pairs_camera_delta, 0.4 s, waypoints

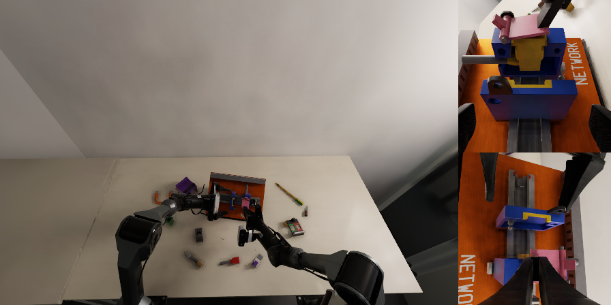R 70 248 832, -42 -38 82, 8 -92 -38, 7. L -12 219 894, 86 12 50, -13 99 -1, 96. Camera 926, 2 -67 -74

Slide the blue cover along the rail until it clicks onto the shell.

R: position x=+0 y=+0 z=+0 rotation rx=+0.0 ry=+0.0 rz=-0.1 grip=-7 | L: position x=+18 y=-1 z=+14 rotation rx=+0.5 ry=-0.6 rz=-0.8 grip=+1
